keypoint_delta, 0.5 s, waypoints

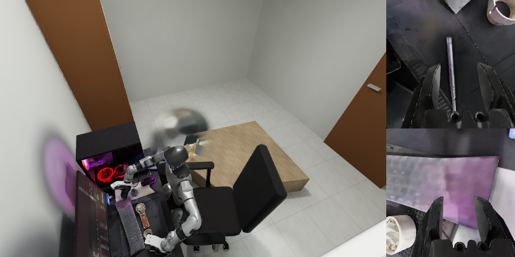R -503 1309 653, -25 73 -64, -63 37 68, 35. L -221 1308 340, -51 85 12, 18 -3 98, 42. Camera 1372, 0 69 73, 100 0 0

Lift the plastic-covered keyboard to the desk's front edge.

R501500500507495493492503507 L436485515494485535502508497
